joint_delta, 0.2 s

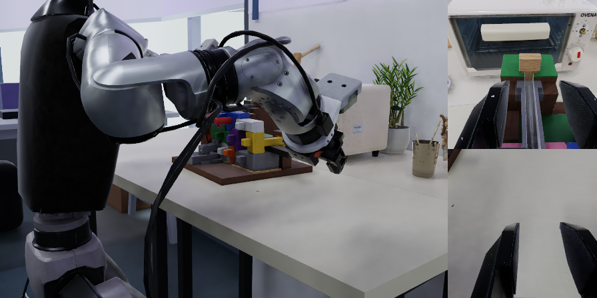R joints 24 -66 -43 -15 61 49 33, 235 -301 98, 74 34 -59, 26 -94 -22, 34. L joints -39 54 -18 -25 -80 37 48, 388 138 180, 96 -9 -26, -9 -100 1, 43. Camera -232 -733 236, 55 81 -19, 83 -56 0

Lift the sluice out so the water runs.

R500500500500500500500501 L488490490508507502510499
